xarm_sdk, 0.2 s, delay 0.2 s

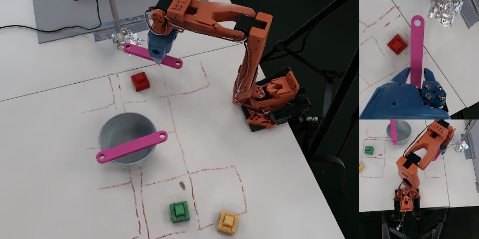R 158 -147 71, 7 -11 -99, -59 -81 5, 20. Camera 256 298 659, -13 -44 -89, -96 29 0
arm.set_servo_cartesian([157.6, -147.0, 71.5, 177.2, -7.2, -35.6])
arm.set_gripper_position(153)

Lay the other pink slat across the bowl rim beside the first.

arm.set_servo_cartesian([191.1, -121.0, 83.9, 177.0, -8.2, -26.2])
arm.set_gripper_position(0)
